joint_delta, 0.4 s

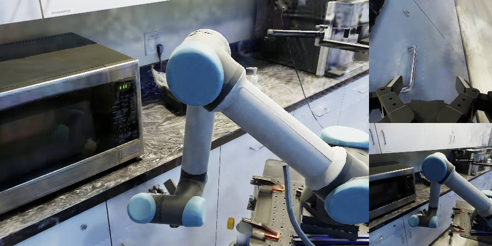R joints -176 -36 121 -170 -142 142, 468 -26 73, 1 -79 -61, -70 43 -57, 85. Camera 149 851 866, 26 -85 -46, -96 -30 0

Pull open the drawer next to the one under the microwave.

R477531500440499463500
